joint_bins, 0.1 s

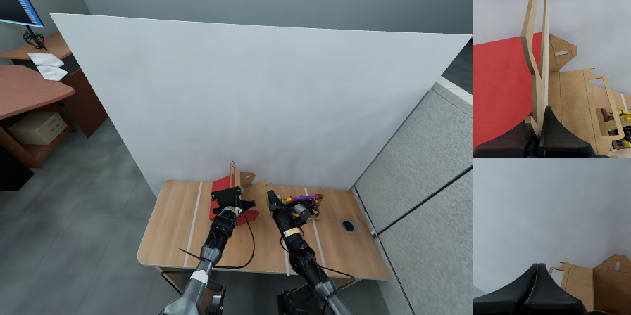R joints 26 47 -26 14 -21 46, 274 -35 335, 92 38 11, 29 -44 -85, 0. L joints -18 57 -43 6 28 -35, 300 87 232, 79 -16 -59, 9 -93 37, 3. Camera -120 79 924, 69 3 -72, 8 -100 3

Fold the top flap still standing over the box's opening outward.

128 128 128 128 128 128 0 141 126 132 100 127 155 0
